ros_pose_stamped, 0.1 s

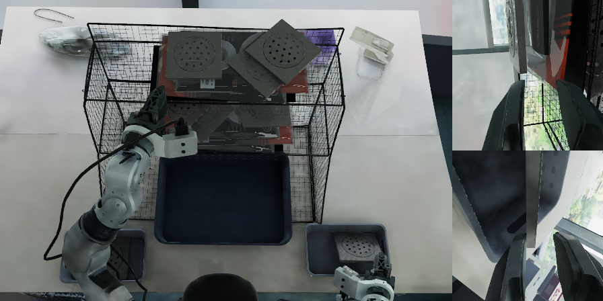R 186 -349 75, 75 -33 -58, 61 0 79, 24. L 422 111 405, 93 -28 -23, -22 6 -97, 25. Camera -1 4 1147, 39 -1 -92, -1 -100 1
right_pose: {position: {x: 0.1856, y: -0.3486, z: 0.0754}, orientation: {x: 0.677, y: 0.575, z: 0.200, w: 0.414}}
right_gripper: {position: 0.0244}
left_pose: {position: {x: 0.4215, y: 0.1113, z: 0.4046}, orientation: {x: -0.468, y: 0.628, z: -0.499, w: 0.370}}
left_gripper: {position: 0.0254}

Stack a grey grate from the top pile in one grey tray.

right_pose: {position: {x: 0.1663, y: -0.3416, z: 0.0863}, orientation: {x: 0.686, y: 0.581, z: 0.188, w: 0.394}}
right_gripper: {position: 0.0261}
left_pose: {position: {x: 0.4254, y: 0.1074, z: 0.4194}, orientation: {x: -0.461, y: 0.620, z: -0.506, w: 0.383}}
left_gripper: {position: 0.0257}
